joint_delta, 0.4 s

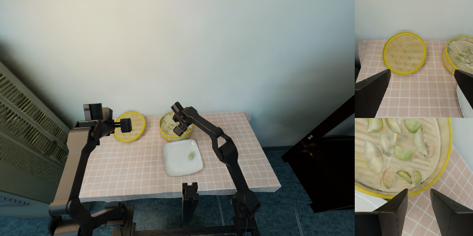R joints 33 134 124 -59 20 -14, 484 -64 134, 46 -11 -88, 58 -72 39, 29. L joints 0 73 85 -53 1 0, 349 300 345, 75 -1 -66, 0 -100 2, 85. Camera -94 16 855, 67 -2 -74, -6 -100 -3

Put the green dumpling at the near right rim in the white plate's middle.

R497534572459502457502
